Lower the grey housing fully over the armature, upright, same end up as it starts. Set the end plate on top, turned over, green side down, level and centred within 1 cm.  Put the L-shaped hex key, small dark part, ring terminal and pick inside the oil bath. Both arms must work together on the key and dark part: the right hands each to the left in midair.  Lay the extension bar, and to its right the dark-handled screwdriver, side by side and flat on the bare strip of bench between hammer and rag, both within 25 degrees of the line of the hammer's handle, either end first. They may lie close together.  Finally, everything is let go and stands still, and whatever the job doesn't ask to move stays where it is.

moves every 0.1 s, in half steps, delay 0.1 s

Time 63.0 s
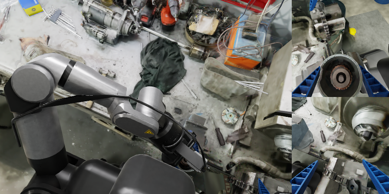C574 R605693232504582558600498496101e576659139 L534688247551574456435500424097e441611294

hold
hold
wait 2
L501454502
L501408502
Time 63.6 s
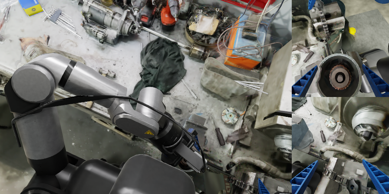C574 R605693232504582558600498496101e576659139 L533686247549575456435499424100e440610293

L506414500
L503448497
L499478498
L502492499
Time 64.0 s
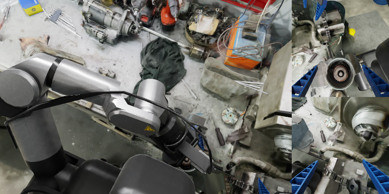C574 R605693232504582558600498496101e576659139 L534674247551575457435500424100e437608291

hold
hold
L501496502494496500500e497504503
L503490512479482507500e492514512
L507484527460464514500e483528522
